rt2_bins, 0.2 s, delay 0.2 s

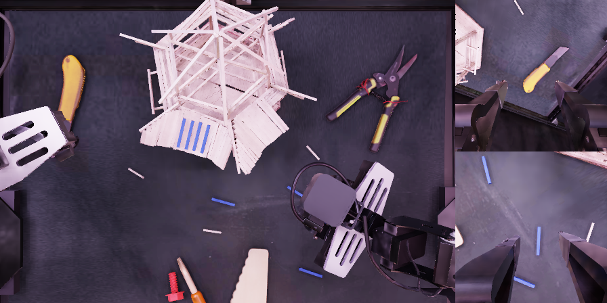R 86 -122 130, 20 49 -84, 89 -46 -5, 31. L 157 231 219, 17 2 -99, -43 90 -5, 56. Camera 146 -8 698, 2 1 -100, -1 -100 -1

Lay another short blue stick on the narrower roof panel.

0 127 127 104 124 130 124 123 132 132 126 126 132 134 1
